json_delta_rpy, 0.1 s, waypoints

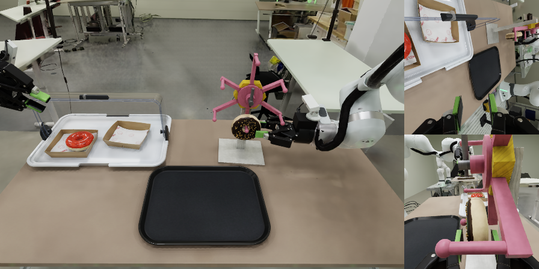R 540 -177 135, 9 100 0, 100 -9 0, 47. L 492 430 254, 3 -81 -58, -12 -58 81, 43. Camera -56 14 581, 79 -2 -62, -1 -100 2

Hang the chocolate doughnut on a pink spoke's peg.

{"right": {"position": {"x": 0.0, "y": -16.7, "z": -0.1}, "rotation": {"roll": 0.4, "pitch": -0.5, "yaw": -0.3}}, "left": {"position": {"x": 0.4, "y": 0.6, "z": -0.3}, "rotation": {"roll": 0.0, "pitch": -0.2, "yaw": -0.2}}}
